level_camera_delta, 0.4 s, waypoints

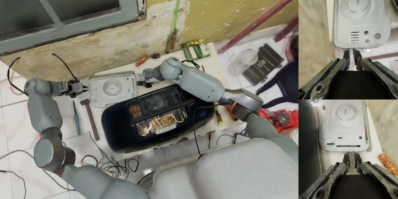R -65 1166 390, -55 83 5, -15 -16 98, 11. L -340 1167 357, 48 84 25, 15 21 -97, 11. Camera 1192, 0 97 25, 100 0 0

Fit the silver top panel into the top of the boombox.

R495498499500500500499 L509500503500500501500
